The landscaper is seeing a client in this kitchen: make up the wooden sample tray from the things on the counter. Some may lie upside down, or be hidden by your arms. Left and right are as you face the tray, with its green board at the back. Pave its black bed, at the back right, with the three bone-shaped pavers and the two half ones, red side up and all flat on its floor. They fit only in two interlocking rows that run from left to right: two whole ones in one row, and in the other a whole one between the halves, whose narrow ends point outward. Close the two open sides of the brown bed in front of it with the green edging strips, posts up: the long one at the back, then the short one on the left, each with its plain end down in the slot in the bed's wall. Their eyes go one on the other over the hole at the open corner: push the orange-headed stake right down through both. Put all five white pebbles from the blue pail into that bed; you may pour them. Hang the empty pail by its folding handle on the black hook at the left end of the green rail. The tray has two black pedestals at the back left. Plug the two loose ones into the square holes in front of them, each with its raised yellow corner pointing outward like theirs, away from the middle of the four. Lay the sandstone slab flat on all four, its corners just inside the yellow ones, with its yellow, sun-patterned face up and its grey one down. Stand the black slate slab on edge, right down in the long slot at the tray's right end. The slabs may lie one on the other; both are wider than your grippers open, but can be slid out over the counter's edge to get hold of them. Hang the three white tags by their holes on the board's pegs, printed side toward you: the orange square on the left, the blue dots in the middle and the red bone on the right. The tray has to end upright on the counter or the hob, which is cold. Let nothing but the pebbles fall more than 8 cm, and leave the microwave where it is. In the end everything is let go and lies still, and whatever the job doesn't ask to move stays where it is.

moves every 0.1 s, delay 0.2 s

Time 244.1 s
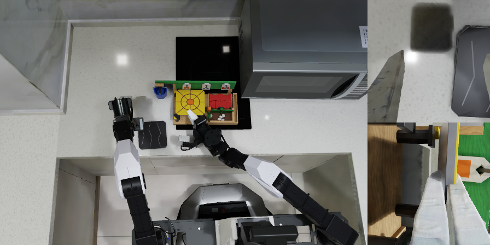C574 R507814353445515582500402518007 L452818342497593537600500508059

R498489499
R498489499
R498489499
R498489499
R498490500
R498491500
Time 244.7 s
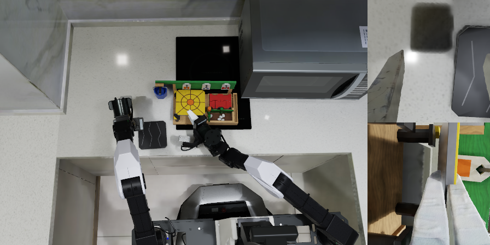C574 R507814353445516582500402519007 L452818342497593537600500508059

R498493500
R499495500
R499496500
R499496500
R500496500
R500496501
R500497501
R500497501
R500498501
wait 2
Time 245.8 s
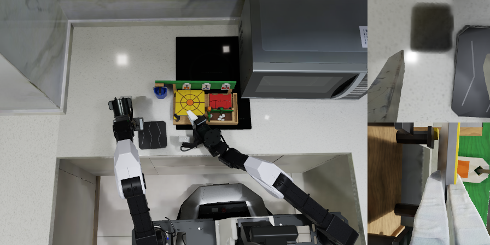C574 R506814352445516582500402519007 L452818342497593537600500508059

hold
R499500499
R498500498
R498501498
R498503498
R499505499
R499507499
R499508499
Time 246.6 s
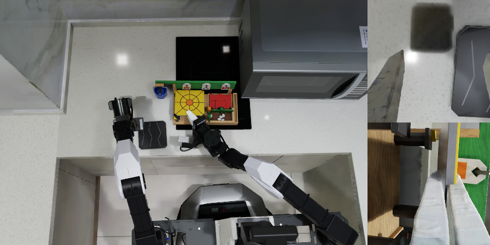C574 R506813352445516582500402519007 L452818342497593537600500508059

R500508499
R499506499
R499506499
R499505499
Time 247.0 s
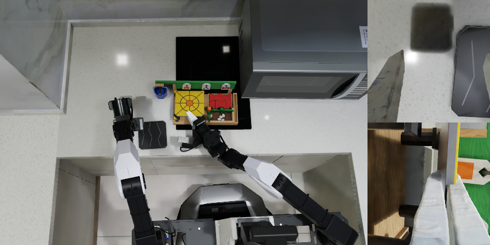C574 R506815352445516582499402519007 L452818342497593537600500508059

R499502499
R499502499
R500502499
R499502499
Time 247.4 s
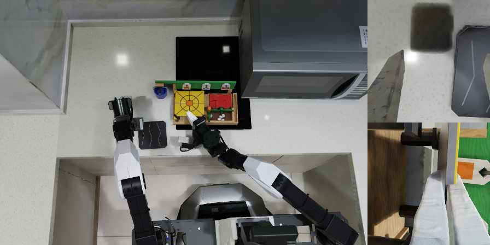C574 R506815352445516582500402519007 L452818342497593537600500508059

hold
hold
hold
R500501499500500500526
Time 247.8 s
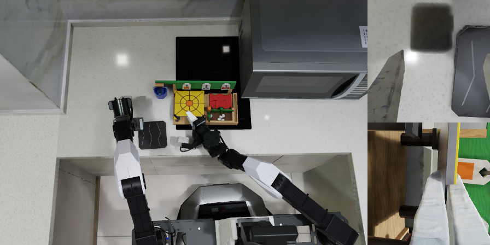C574 R506815352445515582500402518007 L452818342497593537600500508059

R500501499500500500526
R500500500501500500518
hold
hold
hold
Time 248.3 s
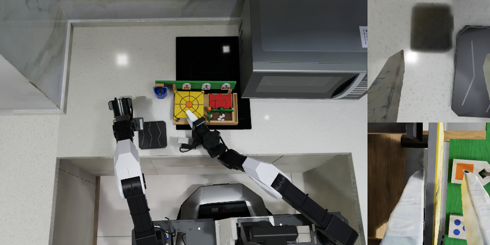C574 R506815352445515582501402518031 L452818342497593537600500508059

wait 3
R501504500
R500508499
R500511499
R500512498
R504508492
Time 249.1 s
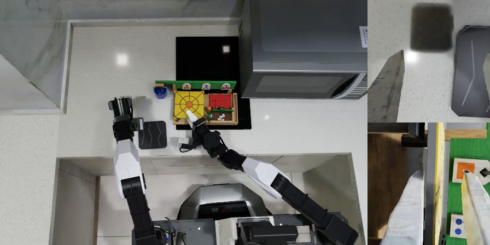C574 R506817352445514583501402518031 L452818342497593537600500508059

R507504486
R509499480
R510490478
R511483477
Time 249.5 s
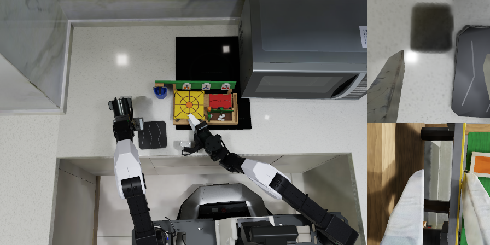C574 R509822348446516583500402518031 L452818342497593537600500508059

R511481477
R506485485
R501489494
R500495499
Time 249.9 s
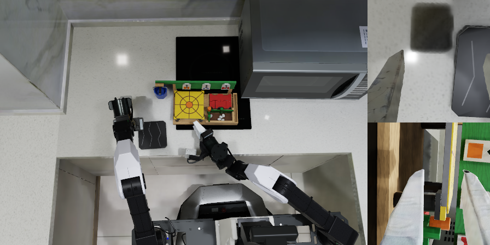C574 R513817341446515582500402518031 L452818342497593537600500508059

hold
hold
hold
hold
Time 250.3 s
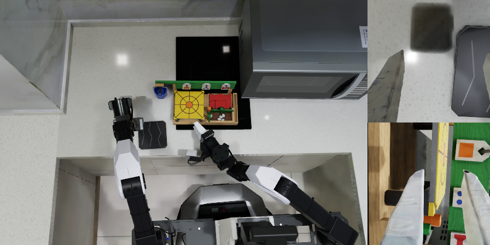C574 R513816340445515582500402518031 L452818342497593537600500508059

R512498496496502503500 L508504504
R525495493492504505500 L516509509
R542488489489507509500 L530515516
R553479487487509513500 L537521521
R561475487486511513500 L536523520
R563472488486513514500 L531522517
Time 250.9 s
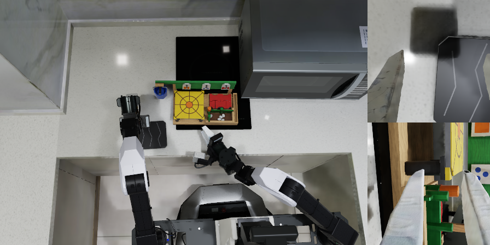C574 R527818335449524583512407535031 L461822347497593537600500508059

R563472487486513515500 L517522510
R563474486486513515500 L507523505
R564477485485514515500 L501515501
R564479484485515515500 L500509498
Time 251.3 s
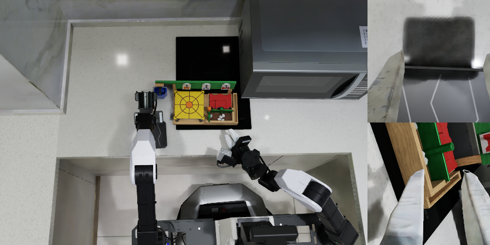C574 R551811330459534585538422550031 L470829353498592538600500506059

R565479484486516515500 L500502500
R565479484486516516500
R566479484487517516500
R566479484487518517500
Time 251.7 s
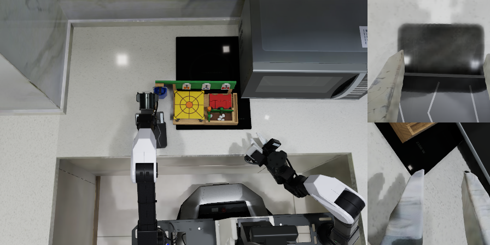C574 R575806325467546583564446555031 L470831353498593537600500506059

R566480483487519517500
R567479483488520517500
R565479483489521518500
R565480484490521517500
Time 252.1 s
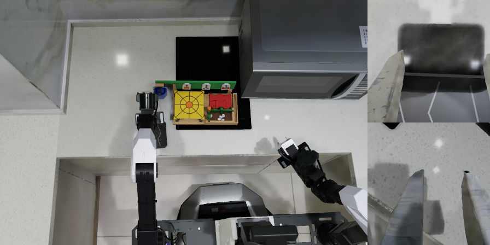C574 R599801320475557578586475545031 L470831353497593537600500507059

R554483487492518514500
R544485490495515511500
R524491494498508506500
R512496497499504501500
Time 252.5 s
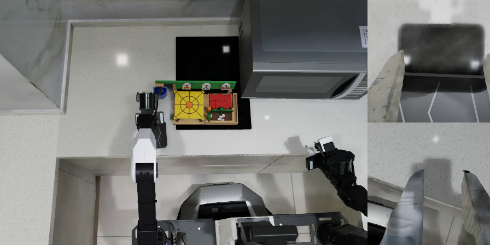C574 R619796315481563575596498527031 L470831353497593537600500507059

R503499498
R501501498
R500502498
R500502498
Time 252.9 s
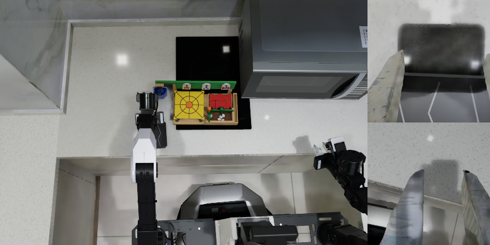C574 R623795315483562576597499523031 L470832353497593537600500507059

hold
hold
hold
L500503500
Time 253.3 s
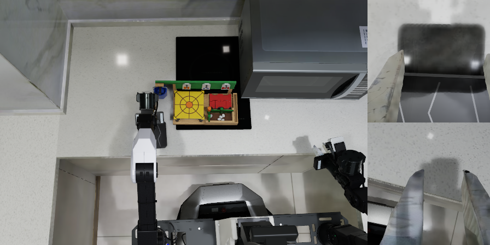C574 R623795314483564575597499523031 L470832353497593537600500507059

L500506500
L500507499
L500508498
L500508499
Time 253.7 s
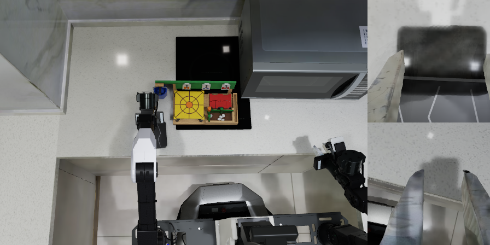C574 R623795314483564575597499523031 L470833353497593538600500507059

L500506499
L500507498
L500508498
L500500500500500500500
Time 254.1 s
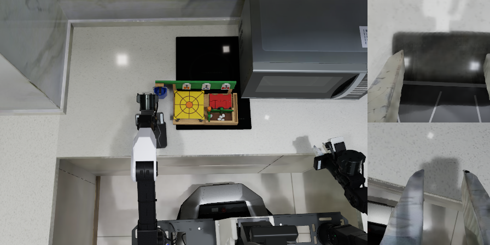C574 R623795314483564575597499523031 L470835353497592538600500507059

L500500500
hold
hold
hold
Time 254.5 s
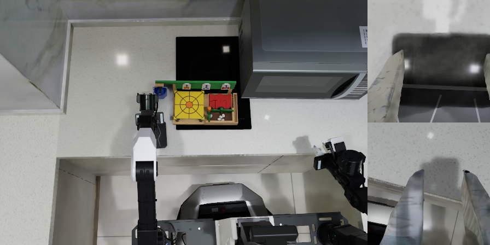C574 R623795314483564575597499523031 L470835354497592539600500507059

L500501489
L501501480
L501501473
L501500472
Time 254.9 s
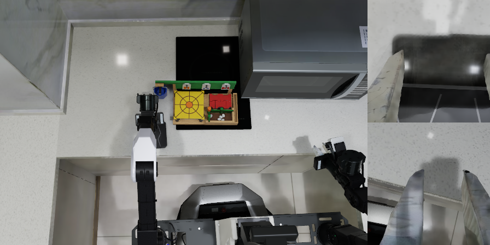C574 R623795314483564575597499523031 L470835351497592540600500507059

L502500471
L502500471
L503500472
L503500472
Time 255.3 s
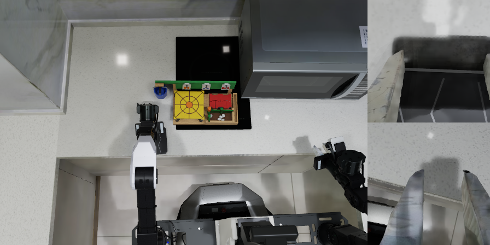C574 R623795314483564575597499523031 L470835342497592540600500508059

L502494486
L501489500
L501480505
L500474505
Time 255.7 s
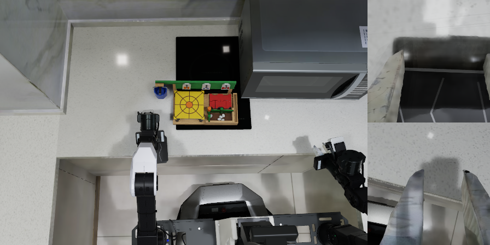C574 R623795314483564575597499523031 L471834335497593537600500508059

L500480503
L501488504
L501496501
L501497500
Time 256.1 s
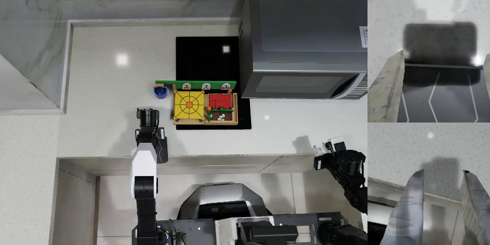C574 R623795314483564575597499523031 L471828336497593538600500508059

L501498500
L501498500
hold
L503496492494507505479
L506493483488513510479
L511487476483522516489
